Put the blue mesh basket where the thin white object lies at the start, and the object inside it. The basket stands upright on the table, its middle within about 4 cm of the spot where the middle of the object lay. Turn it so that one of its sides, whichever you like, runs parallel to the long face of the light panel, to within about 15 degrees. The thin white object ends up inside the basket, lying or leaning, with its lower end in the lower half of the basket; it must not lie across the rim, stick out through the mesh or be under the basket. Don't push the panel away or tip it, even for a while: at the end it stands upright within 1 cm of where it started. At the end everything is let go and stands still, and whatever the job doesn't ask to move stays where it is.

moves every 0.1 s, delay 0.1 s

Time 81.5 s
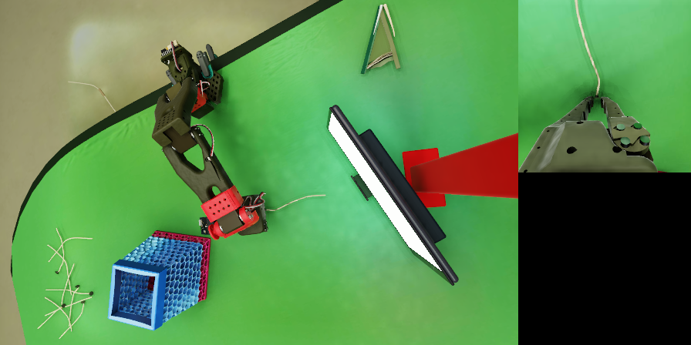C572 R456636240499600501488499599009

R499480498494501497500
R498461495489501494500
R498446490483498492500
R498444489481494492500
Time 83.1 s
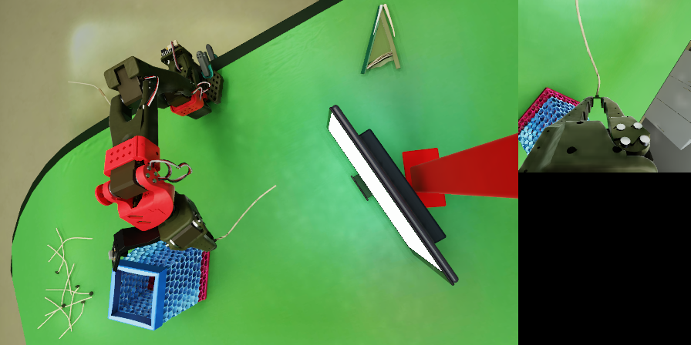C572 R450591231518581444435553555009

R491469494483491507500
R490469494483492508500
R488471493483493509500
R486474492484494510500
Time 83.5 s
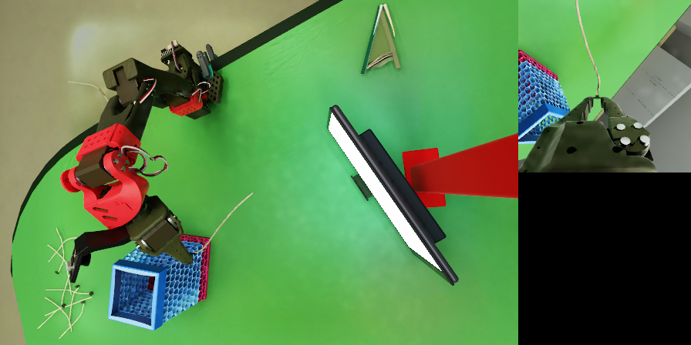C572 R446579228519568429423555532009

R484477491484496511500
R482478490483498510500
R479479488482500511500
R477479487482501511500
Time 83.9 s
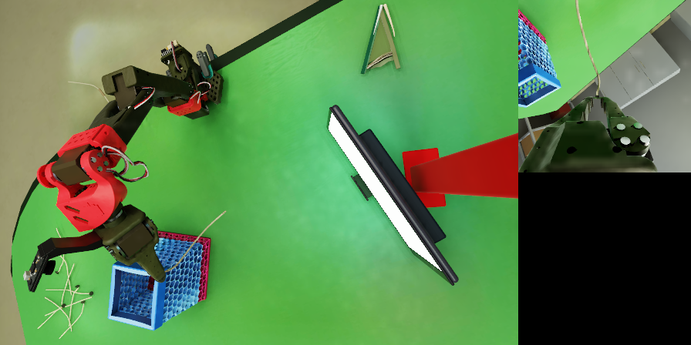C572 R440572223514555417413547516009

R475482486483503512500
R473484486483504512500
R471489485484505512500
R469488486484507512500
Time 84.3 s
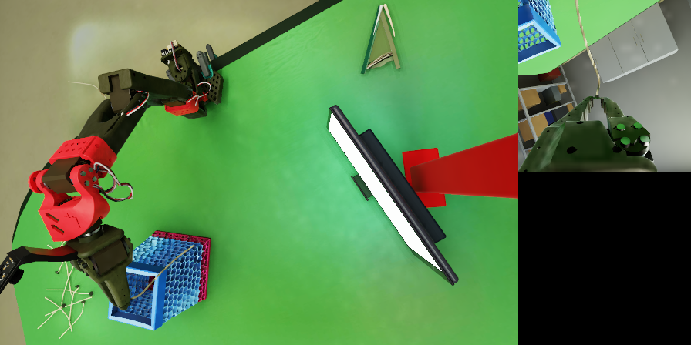C572 R430568216503537407407534511009

R469490487486507511500
R472492488487507510500
R477496489490506508500
R487498495496503504500
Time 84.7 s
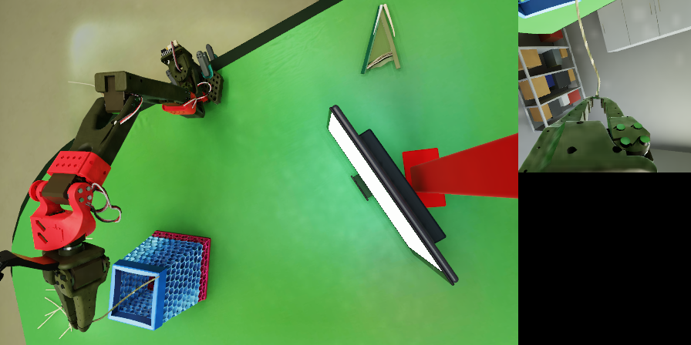C572 R420566210491520402404523513009

R488496496496503504500
R488494495494503505500
R488494496493503504500
R490494497494503504500
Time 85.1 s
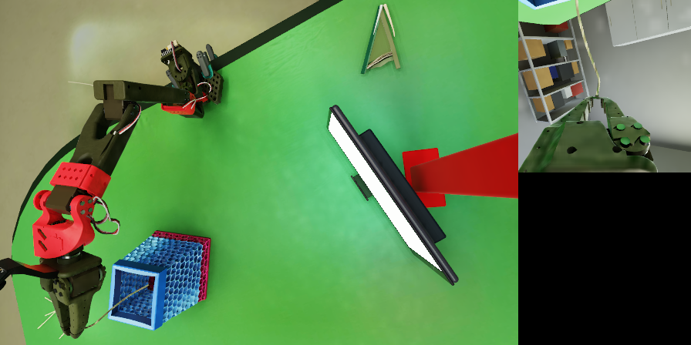C572 R416566208488515402403519515009

R491494498495502504500
R491496498496502503500
R491495498496502503500
R492494498496502504500
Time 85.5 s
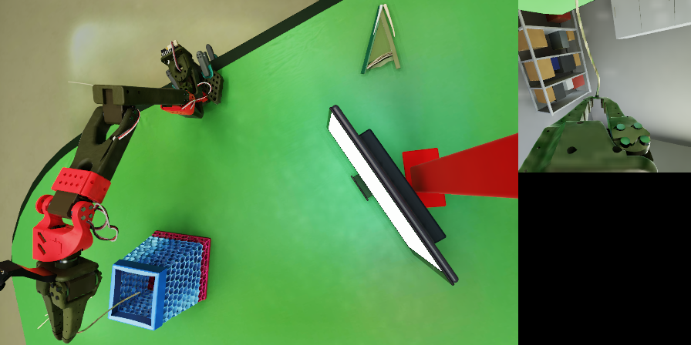C572 R413567206485513402403516517009

R493493499496502503500
R496493501496501501500
R498493502497501501500
R499493502
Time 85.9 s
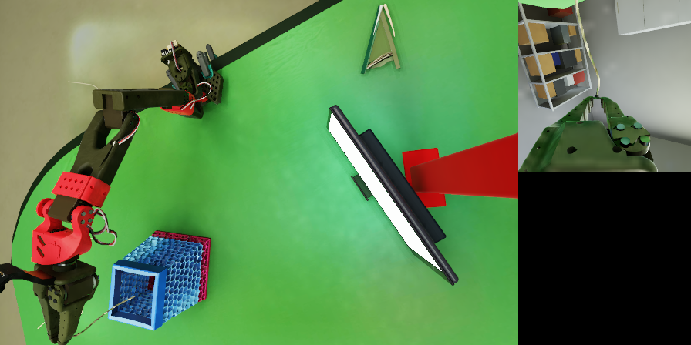C572 R412567205484510402403515518009

R498493502
R498495502
R499494502
R498493503
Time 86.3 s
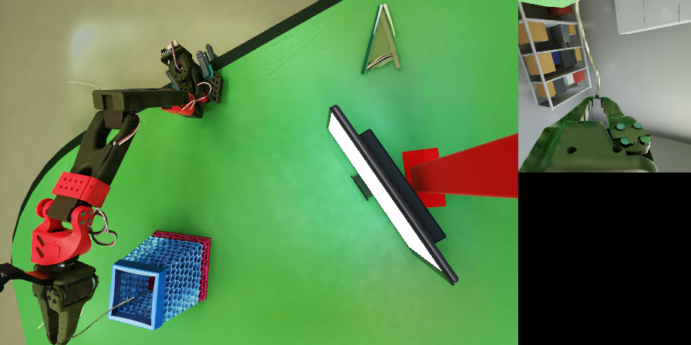C572 R412566205484510402403515518009

R498495503
R498495503
R499494502
R499494502
R499493503
R499492503497500501500
R498493503
R498494502
R499494502
R498494503
R499493503
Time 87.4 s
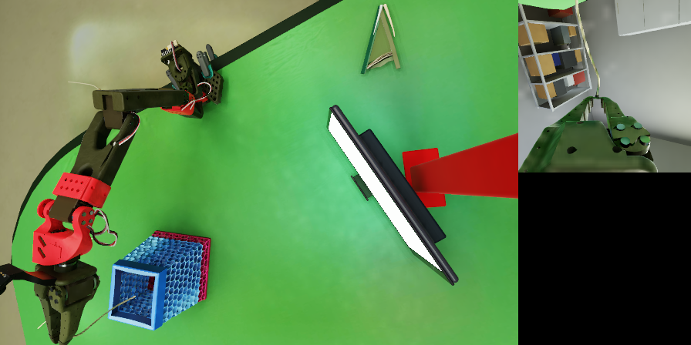C572 R412567205484511402403515518009

R498493503
R498492503
R499491503497500501500
R499492503
R498492503
R499492503
R499493502
R498508502503501500508
R499523501509500499500
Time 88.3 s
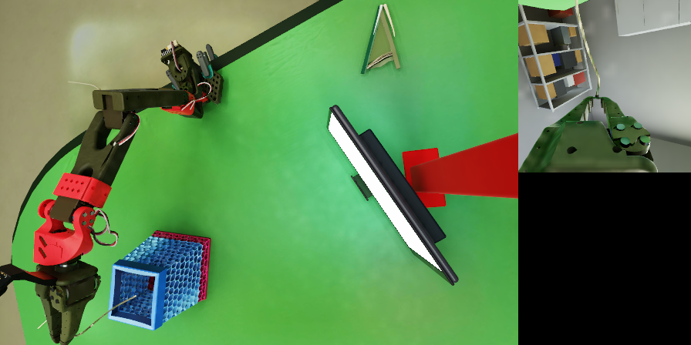C572 R412569205484513402403515518009

R499521501508500499500
R500517501506500499500
R500523500509500499500
R500518500507500499500
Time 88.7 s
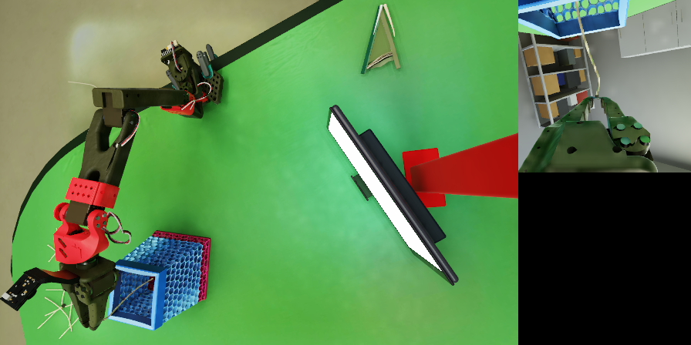C572 R412581205484528405403514521009

R500520499508500499500
R500529499511500499500
R500524500509500499500
R500519500508500499500
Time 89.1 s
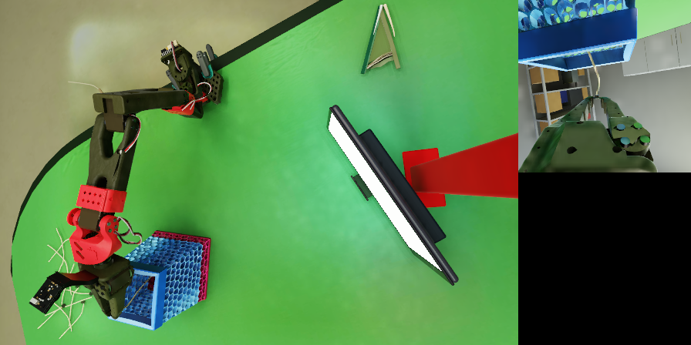C572 R412591204485541410404513523009

R500517500508500499500
R500518500508500499500
R500508500504500500500
R497503503507501499500
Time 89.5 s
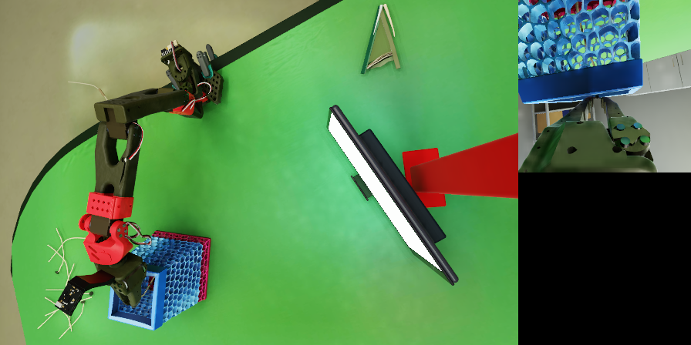C572 R412600205486553416404512524009

R496500506509501499500
R495497506507502499500
R493498507507502499500
R494498507507502499500
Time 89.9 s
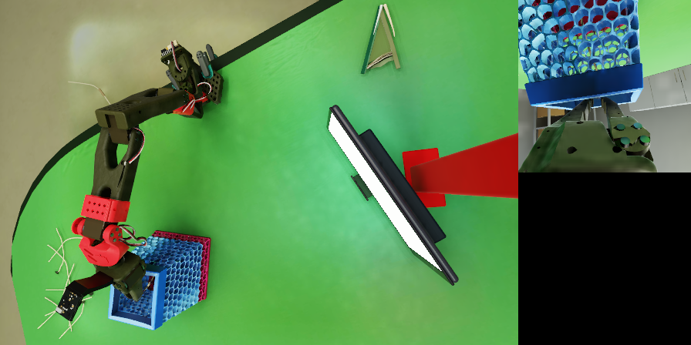C572 R411601207486564424404511527009

R493497506507502499500
R493498506507502499500
R495498504503502500514
R497497501500501500507
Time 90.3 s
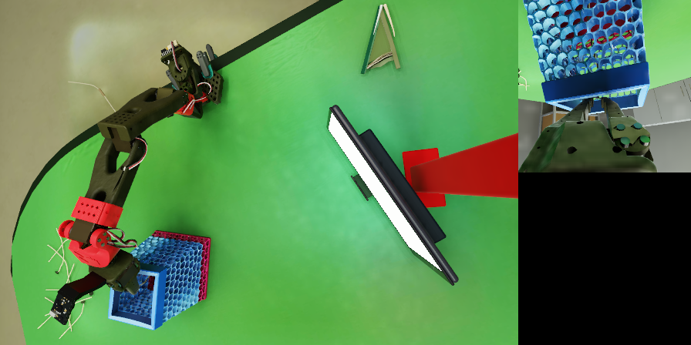C572 R409601209485571431405510530012

R498496500
R497495500
R498495501
R498495500
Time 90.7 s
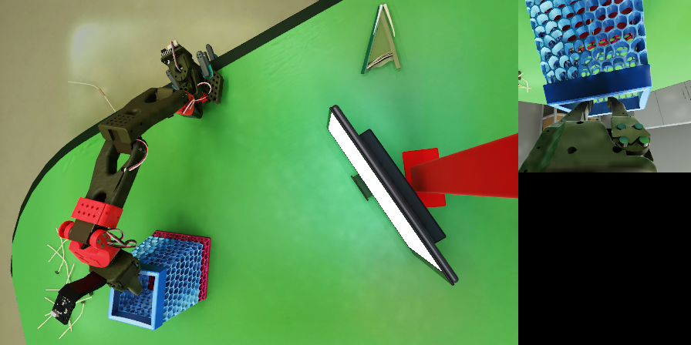C572 R409602209486572432405510531016

R498495500
R499494500
R498495501
R498495500
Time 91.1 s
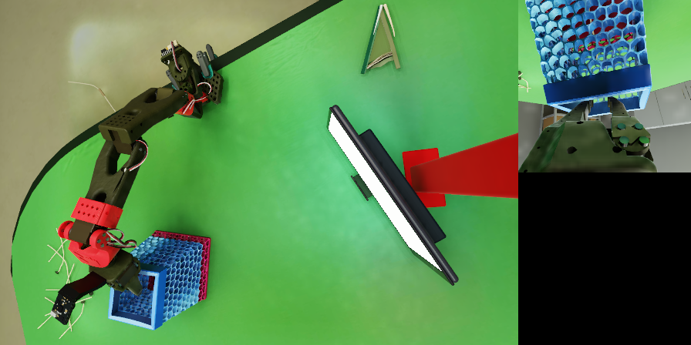C572 R409602209486572432405510531016

R498495500
R498495500
R498495500
R498495501
R498495500
R498496500
R499497500
R499496501
R499495500
R499495500
R499496500
R499496500
R499495500
R499495500
R498495500
R499495500
R499495500
R499495500
R499495500
R499495500
R499495500
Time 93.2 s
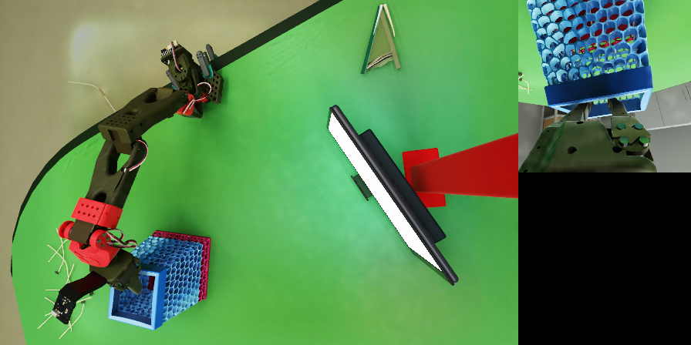C572 R409603210486573433405510531016

R499494500
R499495500
R509483508498495503508
R518473516498491505508
R518476511496491505519
R514490504498493503515
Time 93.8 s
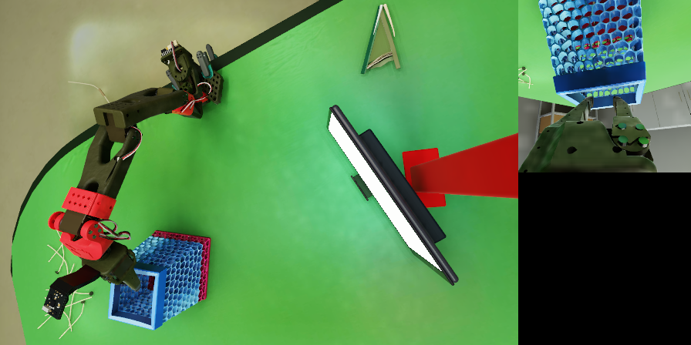C572 R411596214486571431403506526028

R512497501500494502509
R511497501499494502500
R511497501499494502500
R510496501499495502500
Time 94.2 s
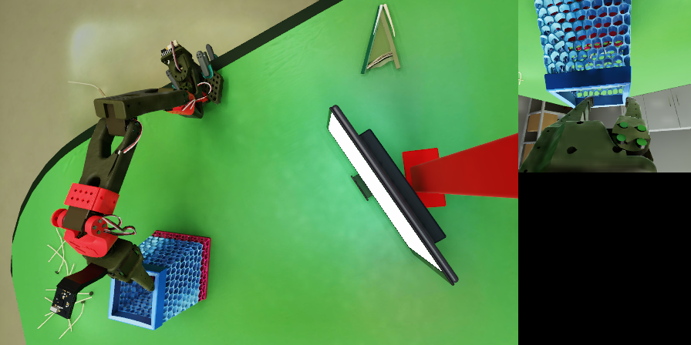C572 R415598214489573433402503519037

R511495501498494502500
R508495501498496502500
R506496500498497501500
R503495499
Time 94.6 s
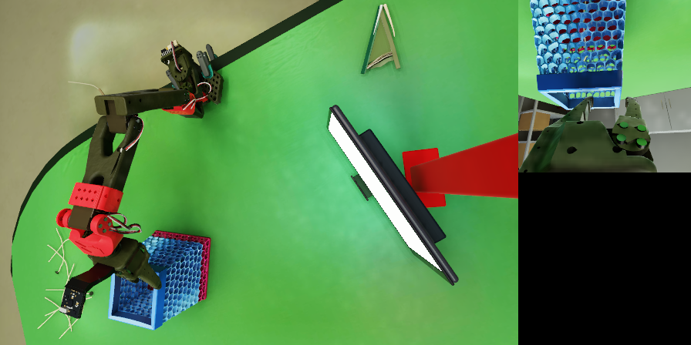C572 R417598215491573433401502516037

R503495500
R503495500
R503495499
R503495500
R503495499
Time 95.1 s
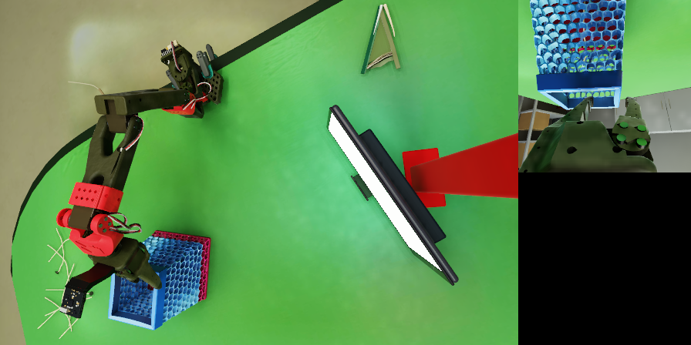C572 R417598215491573433401502515037

R503495499
R503495500
R503496500
R503495499
R503494499
R502497500
R503495500
R503495500
R503495499
R503495500
R503495500
R503496500
R503495499
R503495499
R503495500
R503496500
R503495499
R503495500
R503502493
R504510487
R504510490
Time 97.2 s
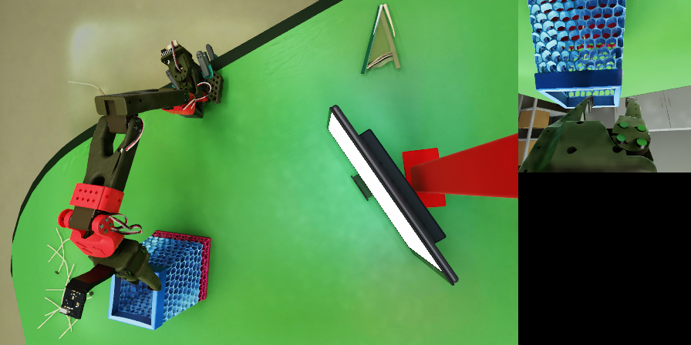C572 R417600213491573432401502515037

R503507492
R503505490497498501500
R503507491
R503505492
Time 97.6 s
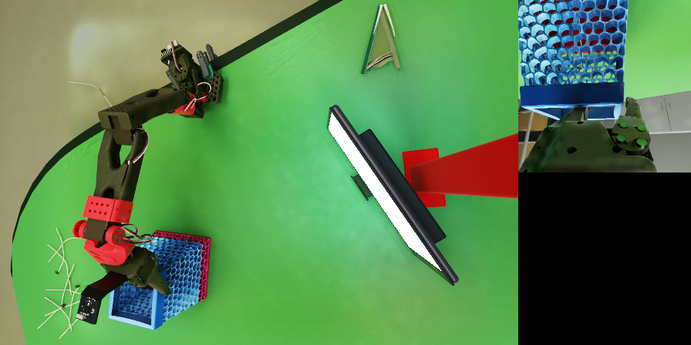C572 R417604210491573432401502514037

R506501495499498500487
R509498498499497500487
R509497499499497500491
R508497499499497500484
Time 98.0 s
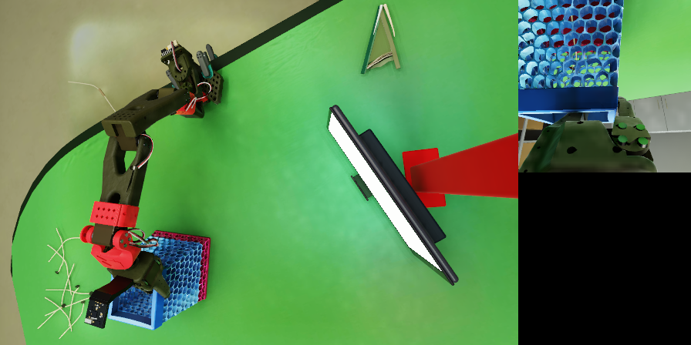C572 R419605208493572431401502512025

R509496499499497500485
R507497500499498500490
R504496499498499500487
R502497499499499500489
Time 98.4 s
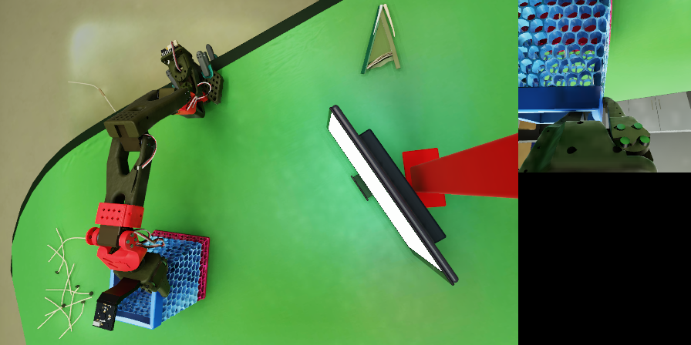C572 R422605208495572431400502509009

R502496500499499500492
R501497500499500500492
R501497500499499500492
R501496500
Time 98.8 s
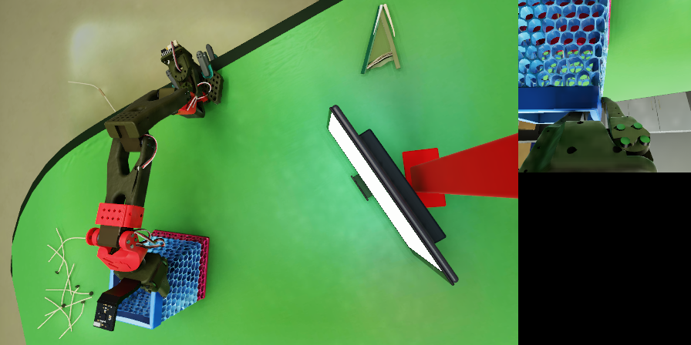C572 R422605208495572431400502509009

R500496499
R501496500
R501497500
R501497500
R501496500
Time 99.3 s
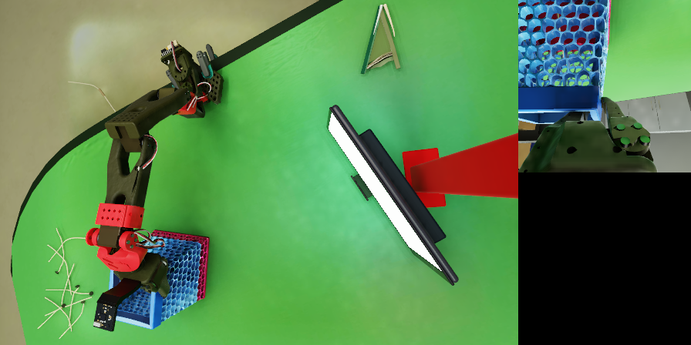C572 R422605208495572431400502509009

R501496500
R501496500
R501496499
R501497500
R501497500
R501496500
R501497500
R501497500
R501495500
R501496500
R501497500
R501497500
R501497500
R501497500
R500497500
R501497500
R501496500
R501496500
R509485502496498500492
R516473504494496499492
R526474507495493499492
R537479508496490498492
R540480510497489498492
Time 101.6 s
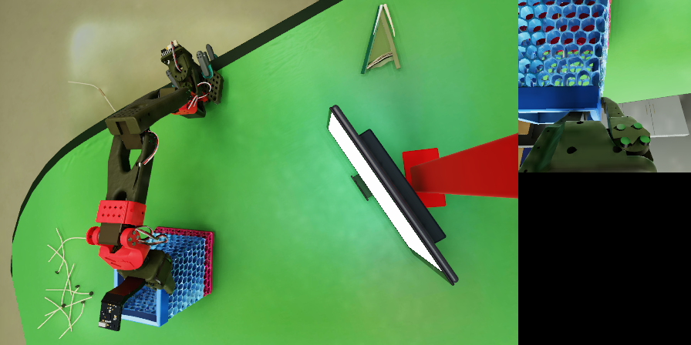C572 R430603211501574433400503502009

R539483511498489498492
R538483512497489497492
R539481513496489497492
R538482516497489497492
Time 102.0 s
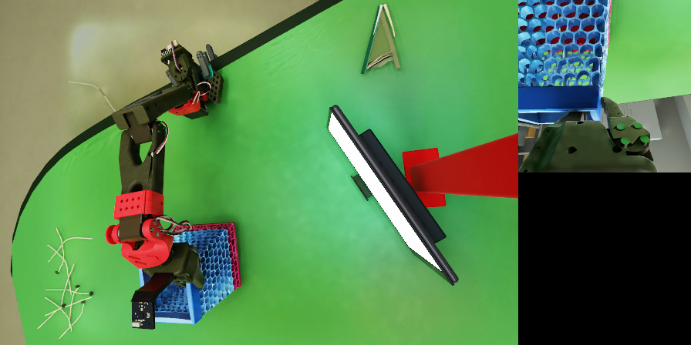C572 R444601215512576437401506488009

R537484517497489496492
R536484518497489496492
R535486521497489497492
R534487523498489496492
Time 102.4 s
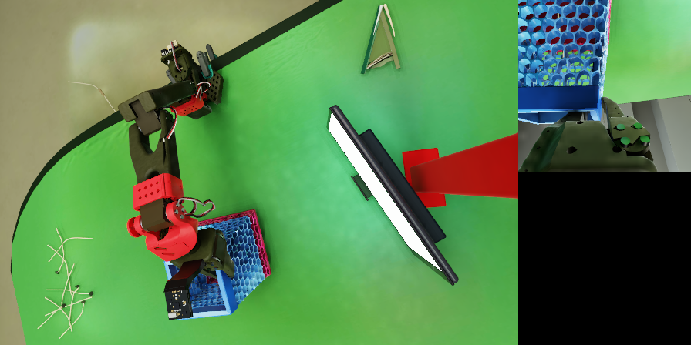C572 R458600222522579442404508475009

R533487523498489496492
R532486524496488496492
R530489527497487497492
R527490525497489496492
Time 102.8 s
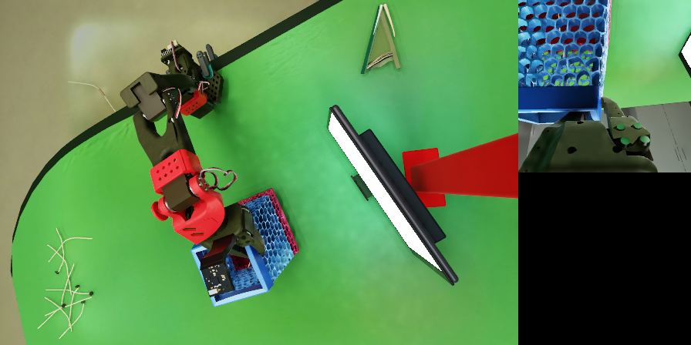C572 R469601232531581449409510461009

R519488516496493496492
R516488513496493496492
R514489513496494496492
R515489515496493496492
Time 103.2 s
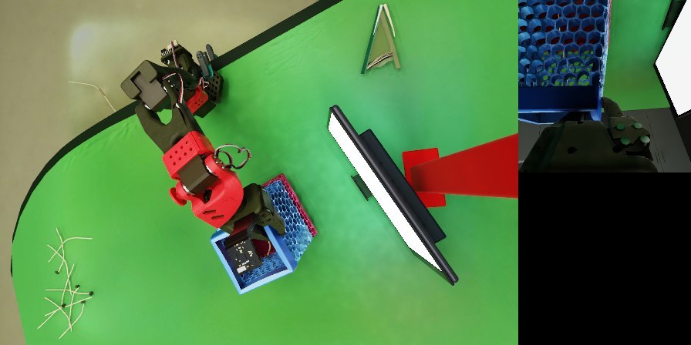C572 R475601238536580453413512452009

R512488512496494496492
R510489509496496496492
R509489507496496496492
R507489507496497496492
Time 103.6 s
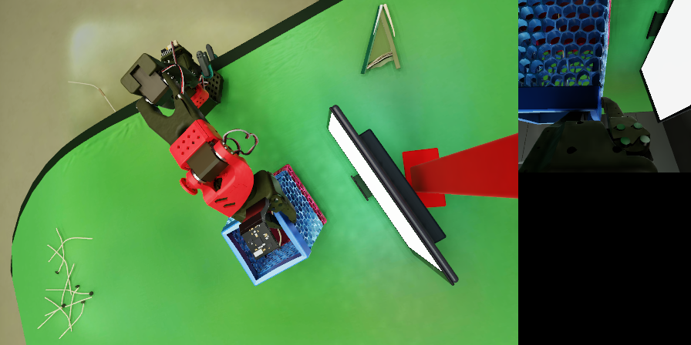C572 R479601241539580455416512448009

R508489507496497496492
R508489507497497496492
R508490507497497496492
R506489504496497496492
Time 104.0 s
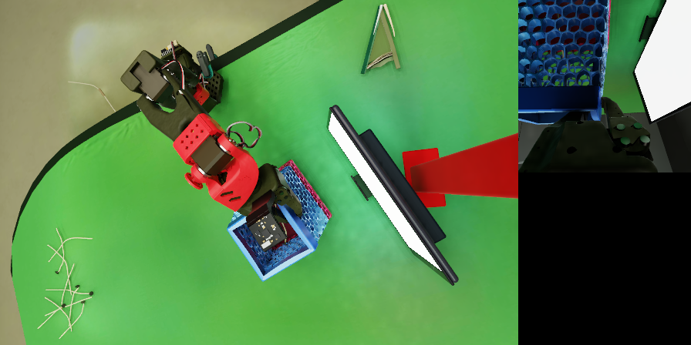C572 R481601244541580457417513445009

R503489502496498497492
R503489502497499496492
R502489501497500496492
R503489501496499496492
R502490501497499497492
R503489501496499496492
R503489501496499496492
R503489501497499496492
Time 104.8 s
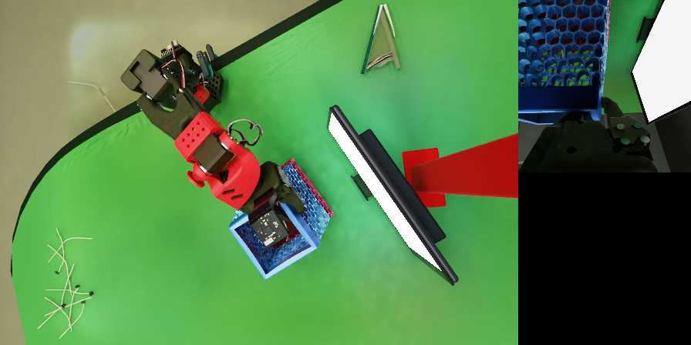C572 R481601244541580457418513445009

R503489501497499497492
R503489501496499496492
R503489501496499496492
R503490501497499497492
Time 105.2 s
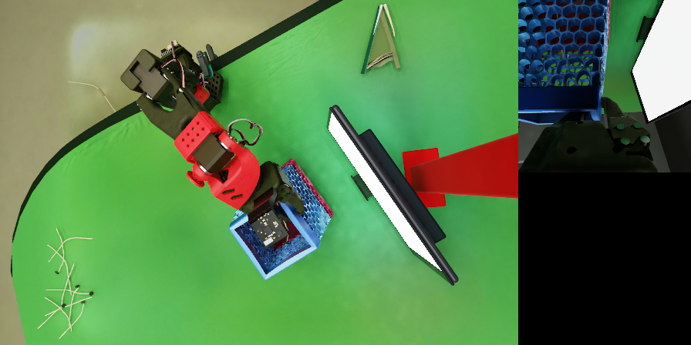C572 R481601244542580457418513445009

R502489501497499497492
R502489501496499497492
R503489500496499496492
R502489501497499496492
R503489501497499496492
R503489501497499497492
R503489501496499497492
R503489500496499496492
R502490501497500496492
